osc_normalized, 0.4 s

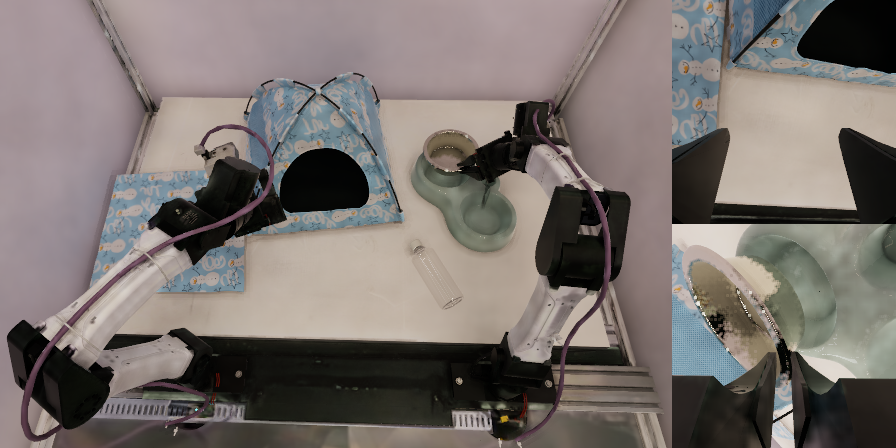R 466 -267 111, 57 26 -78, -67 -41 -62, 11. L 269 187 201, 72 -2 -69, 22 -94 26, 89. Camera -181 8 945, 50 3 -87, 3 -100 -1

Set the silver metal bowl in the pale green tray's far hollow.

[0.004, 0.000, -0.053, 0.000, 0.029, -0.001, 1.00, -0.031, -0.280, -0.082, -0.053, 0.089, -0.002, -1.00]
